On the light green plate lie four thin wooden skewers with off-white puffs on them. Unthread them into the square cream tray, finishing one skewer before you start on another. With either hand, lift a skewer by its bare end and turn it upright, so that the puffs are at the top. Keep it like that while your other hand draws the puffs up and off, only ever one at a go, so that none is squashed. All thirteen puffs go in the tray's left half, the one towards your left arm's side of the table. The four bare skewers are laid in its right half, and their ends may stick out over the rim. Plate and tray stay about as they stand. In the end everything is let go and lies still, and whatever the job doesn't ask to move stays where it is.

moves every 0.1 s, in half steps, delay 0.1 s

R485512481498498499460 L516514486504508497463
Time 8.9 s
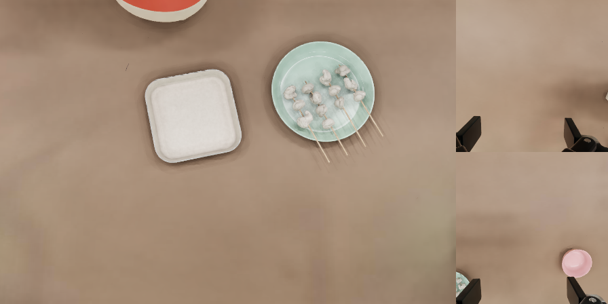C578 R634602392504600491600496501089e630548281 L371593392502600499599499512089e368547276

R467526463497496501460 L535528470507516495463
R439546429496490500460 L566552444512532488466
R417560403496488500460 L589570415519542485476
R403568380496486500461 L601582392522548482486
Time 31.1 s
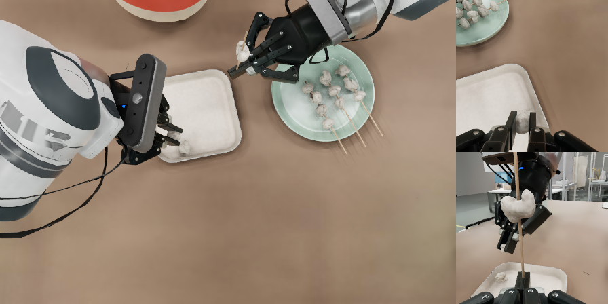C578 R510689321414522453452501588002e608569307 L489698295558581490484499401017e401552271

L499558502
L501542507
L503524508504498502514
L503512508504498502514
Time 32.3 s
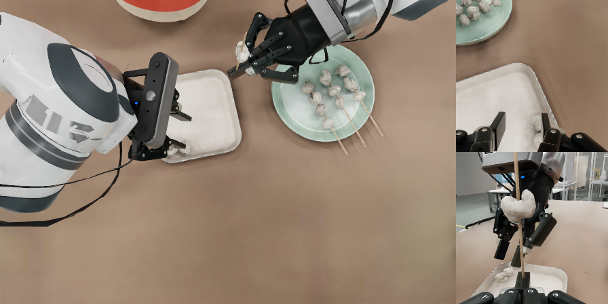C578 R510689320415522453452501588002e608570307 L494698301558581492484501401043e404555273

L548364602494484477500
L551370599492486476500
L561398575492488480500
L568422552492492485500
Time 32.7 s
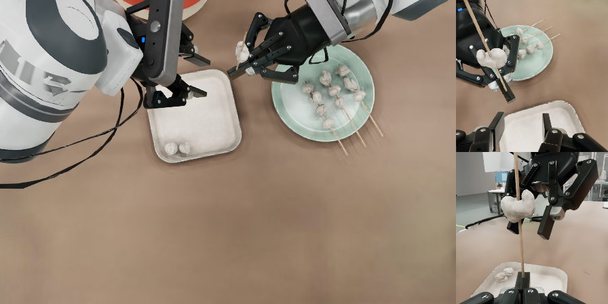C578 R510689320415522453452501588002e608570307 L502679317567574497493503400045e397551271

L572454522493496492500
L576476504493498496500
L555496496494500499500
L534506495
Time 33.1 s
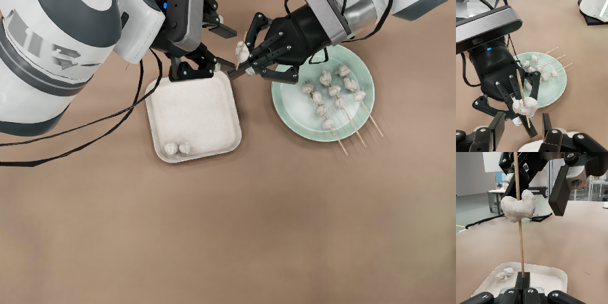C578 R510689320415522453452501588002e608570307 L511670322572570498495502400045e397551272

L514510498
L504506502
hold
hold
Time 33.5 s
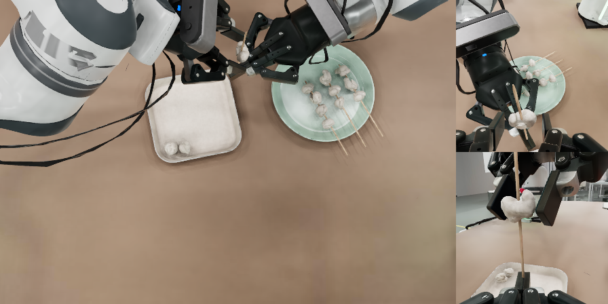C578 R510689320415522453452501588002e608570307 L514671322572569497495501400045e400552273

hold
hold
hold
hold
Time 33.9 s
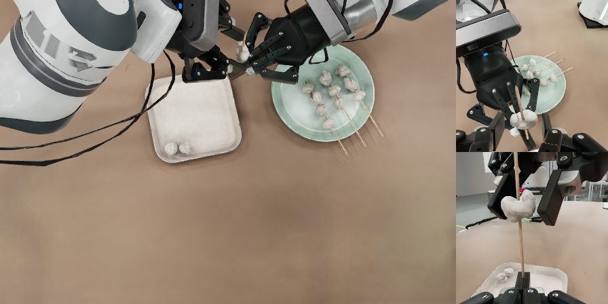C578 R510689320415522453452500588002e608570307 L515670322571570497495501400045e400552273

hold
L501502498500500500460
L503504499500500500460
L503504499500500500463
